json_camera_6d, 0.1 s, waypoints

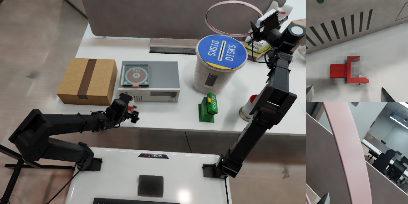R 449 -357 787, -40 -82 41, 81 -53 -26, 31. L -125 44 938, 27 -18 95, 93 32 -20, 73. Camera 864, 1 -54 -84
{"right": {"position": [0.449, -0.357, 0.787], "rotation": [-0.429, -0.229, -0.874, 0.810, -0.525, -0.260], "gripper": 0.031}, "left": {"position": [-0.125, 0.044, 0.938], "rotation": [0.265, -0.932, -0.247, 0.927, 0.316, -0.201], "gripper": 0.073}}

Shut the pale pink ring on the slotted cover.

{"right": {"position": [0.422, -0.293, 0.772], "rotation": [-0.748, 0.019, -0.664, 0.505, -0.632, -0.587], "gripper": 0.030}, "left": {"position": [-0.125, 0.044, 0.938], "rotation": [0.269, -0.932, -0.243, 0.924, 0.321, -0.208], "gripper": 0.074}}
